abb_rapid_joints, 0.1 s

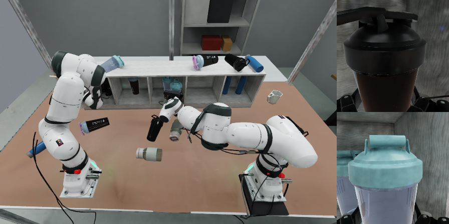R joints 95 76 -60 -87 -52 142 134, 626 -35 148, 96 -26 -9, -26 -96 0, 77. L joints -45 36 53 -136 -155 109 144, 668 550 165, 93 -31 -21, -32 -95 2, 77. Camera -441 -3 967, 71 2 -70, 2 -100 -1
T_ROB_R: MoveAbsJ [95.1,76.2,-59.5,-87.1,-51.7,142.2,134.1], vmax, fine, tool0;
T_ROB_R: g_MoveTo 77.4;
T_ROB_L: MoveAbsJ [-45.0,35.9,53.2,-136.2,-154.7,109.1,144.2], vmax, fine, tool0;
T_ROB_L: g_MoveTo 77.1;

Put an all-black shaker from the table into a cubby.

T_ROB_R: MoveAbsJ [92.8,78.4,-60.1,-84.0,-53.0,144.4,134.3], vmax, fine, tool0;
T_ROB_R: g_MoveTo 36.6;
T_ROB_L: MoveAbsJ [-41.4,39.4,49.5,-129.5,-155.5,113.0,143.1], vmax, fine, tool0;
T_ROB_L: g_MoveTo 37.6;
